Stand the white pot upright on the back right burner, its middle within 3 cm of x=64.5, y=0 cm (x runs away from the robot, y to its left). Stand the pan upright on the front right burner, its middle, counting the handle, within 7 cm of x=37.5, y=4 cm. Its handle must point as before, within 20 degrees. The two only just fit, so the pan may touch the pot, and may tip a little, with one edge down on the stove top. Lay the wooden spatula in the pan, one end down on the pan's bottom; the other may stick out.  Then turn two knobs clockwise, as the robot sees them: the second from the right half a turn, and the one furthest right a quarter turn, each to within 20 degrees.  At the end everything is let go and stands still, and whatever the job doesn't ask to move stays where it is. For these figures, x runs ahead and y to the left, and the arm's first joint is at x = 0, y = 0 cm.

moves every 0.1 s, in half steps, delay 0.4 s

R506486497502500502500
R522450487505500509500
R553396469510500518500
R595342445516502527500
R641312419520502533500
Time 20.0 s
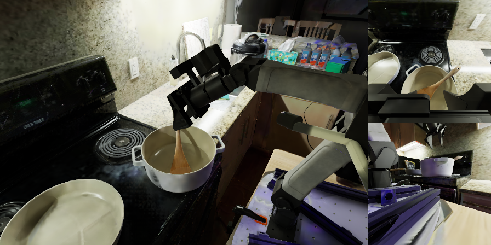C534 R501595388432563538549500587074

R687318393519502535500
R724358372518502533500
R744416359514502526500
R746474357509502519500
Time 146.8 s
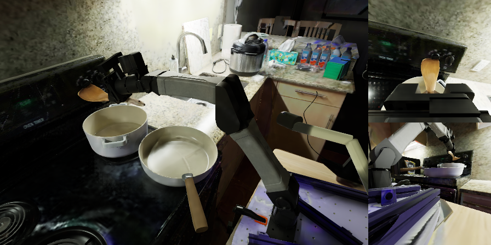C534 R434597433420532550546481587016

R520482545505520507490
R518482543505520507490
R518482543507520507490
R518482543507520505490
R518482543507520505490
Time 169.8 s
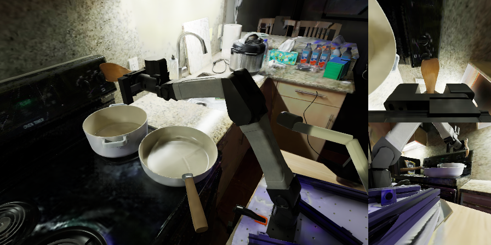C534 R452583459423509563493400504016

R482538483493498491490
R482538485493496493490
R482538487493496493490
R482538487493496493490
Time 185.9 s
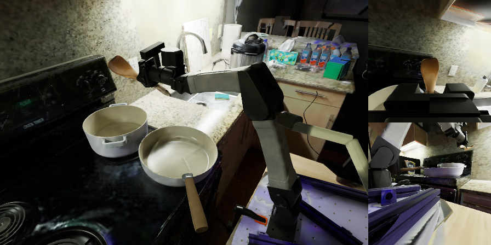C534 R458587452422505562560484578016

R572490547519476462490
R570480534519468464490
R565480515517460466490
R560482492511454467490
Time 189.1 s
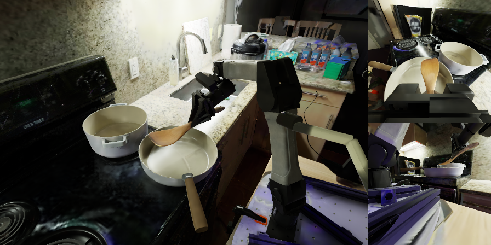C534 R509616414420544459452494587016

R515498480499494490490
R515496482499496492490
R512494486499498494490
R512494488
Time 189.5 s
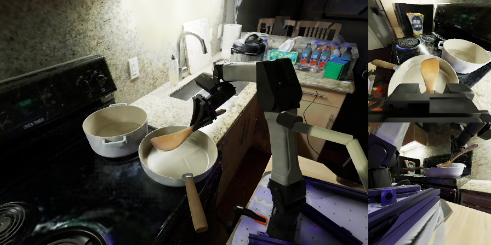C534 R510619412422545457450497587016

R510492489
R509492491
R509490491
R509490491
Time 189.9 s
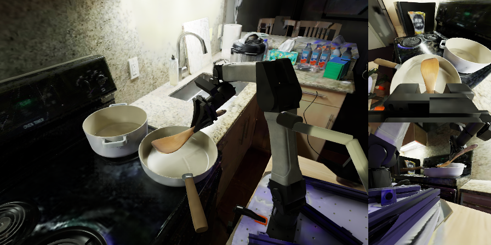C534 R511619411424547455449498586016

R507490493
R505488497
R502490498
R500494500
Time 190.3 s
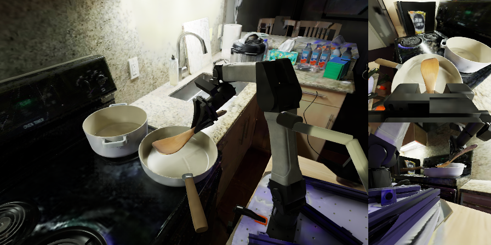C534 R511620410424547455448499586016

hold
hold
hold
R491524489500496500490
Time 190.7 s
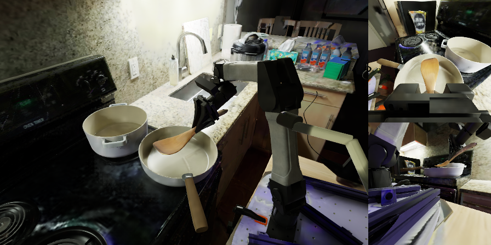C534 R512619410425548455448499585016

R485544476498494500490
R487544476498494500490
R483544479500494502490
R483540490501496504490
R485542490501496504490
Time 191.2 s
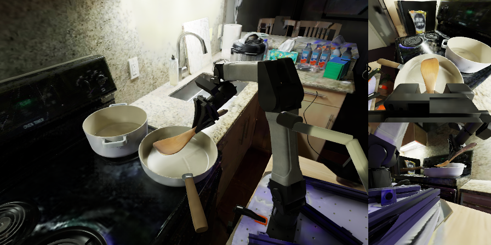C534 R512620409425548454448500585016

R485530494
R486528498
R488526502
R490528501499500504490
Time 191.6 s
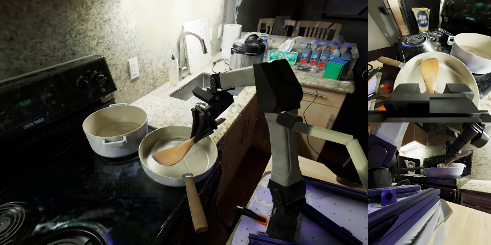C534 R511627404428548450445502583016

R488524500
R488524500
R490528499
R492530499
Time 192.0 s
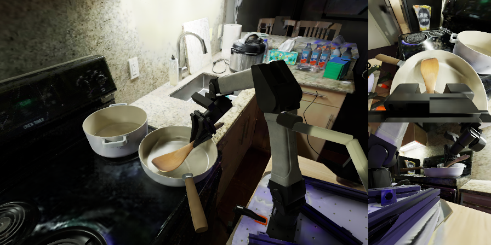C534 R510631403428548450443501582016

R492528501
R492524501
R492520501494500501490
R492520499492500501490
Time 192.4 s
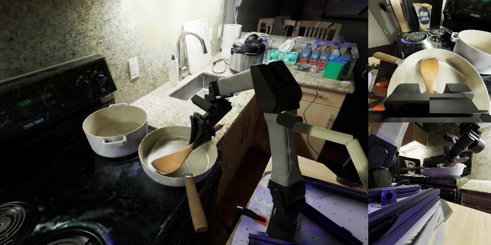C534 R510633403428548450443499582016

R494518497492500501490
R494518497492500501490
R494516497492500499490
R494514497494500501490
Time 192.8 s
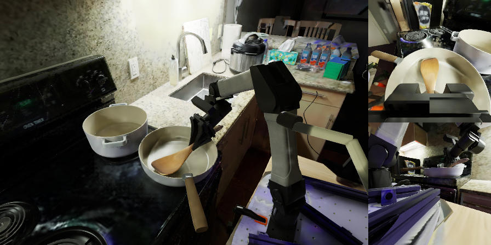C534 R510634403428548451443498582016

R494506499
R494500501
R496498501
R496498501
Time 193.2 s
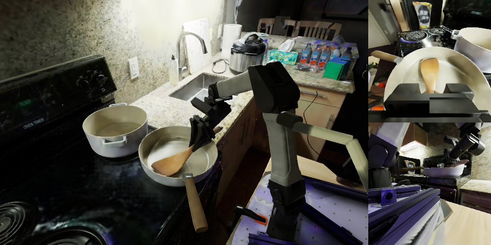C534 R510636403428548450443501582016

hold
hold
hold
R500500502500500500529
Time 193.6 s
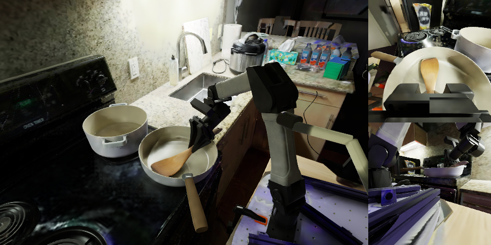C534 R509636402428547449443502582016

R500500502500500500529
R500500502500500500527
R502500502500500498506
hold
hold
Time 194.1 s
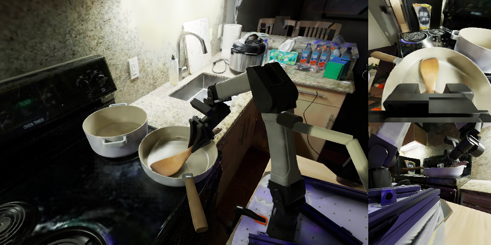C534 R509636402427546449443501582027

hold
hold
R504502499
R502502498
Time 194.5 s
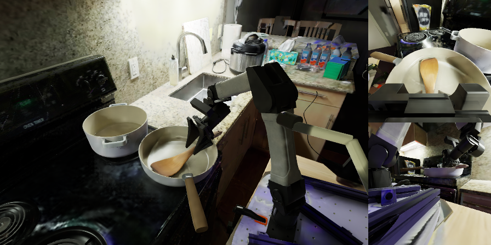C534 R508636403427546449443501582045

R506464501496502497500
R509428505494504499500
R511408508482514499500
R514404502472522500500
R517416494459530502500
R515422492455534504500
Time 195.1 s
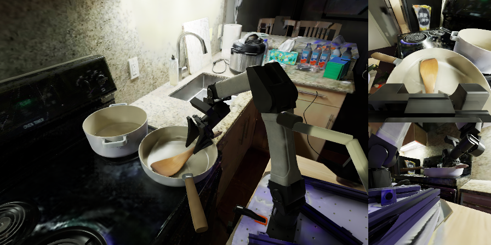C534 R508634403427546449443502582045

R507440491467526503500
R501452492481516503500
R497462494493510505500
R499466496499506506500
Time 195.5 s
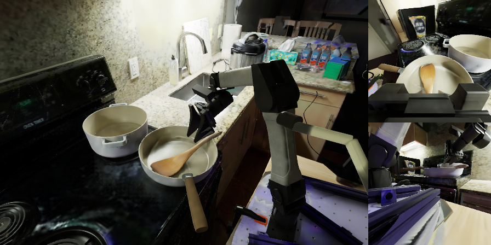C534 R510623405423541451451512586045

R499468496501504506500
R498472498503504506500
R498476498503504505500
R500486498
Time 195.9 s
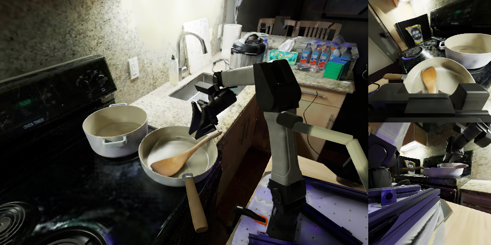C534 R511620404420536452458523588045

hold
R502508500
R502512500
R502510500
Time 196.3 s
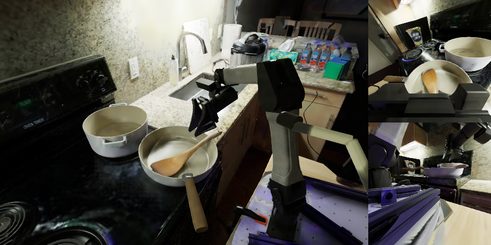C534 R510616404418534454459521589045

R502506500
R502506500
R502504500
R500504500
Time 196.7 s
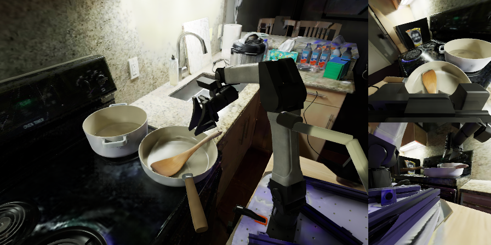C534 R510615404418534455459520589045

hold
hold
hold
hold
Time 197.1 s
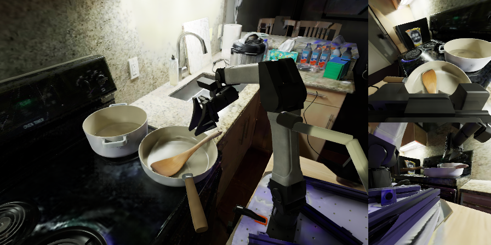C534 R510616404417534455460520589045

hold
hold
hold
hold
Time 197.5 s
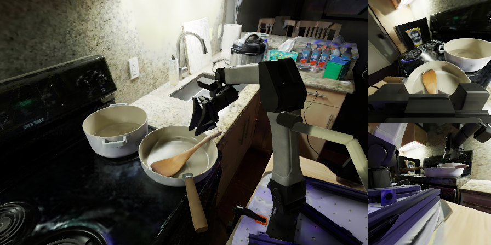C534 R510616404417534455460520589045

hold
hold
hold
hold
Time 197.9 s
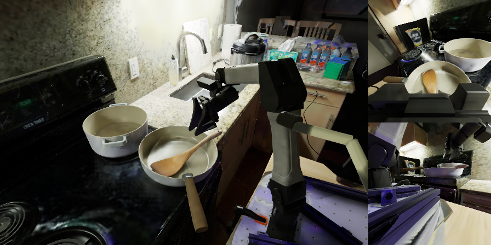C534 R510616404417534455460520589045

done
